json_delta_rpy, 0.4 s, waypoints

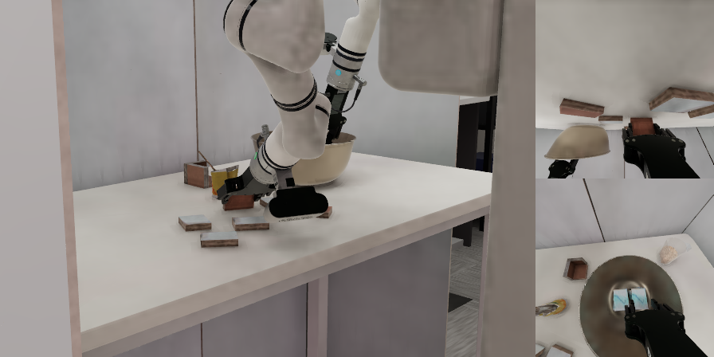R 457 -258 82, 40 -4 -91, -11 -99 0, 46. L 385 39 29, 78 -35 -51, 41 91 1, 55. Camera -524 913 326, 68 -70 -21, -72 -70 0

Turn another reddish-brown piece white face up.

{"right": {"position": {"x": 0.0, "y": 0.0, "z": 0.1}, "grip": 0.72}, "left": {"position": {"x": -13.4, "y": 9.6, "z": -10.1}, "rotation": {"roll": 0.8, "pitch": 3.3, "yaw": 0.7}, "grip": 1.00}}
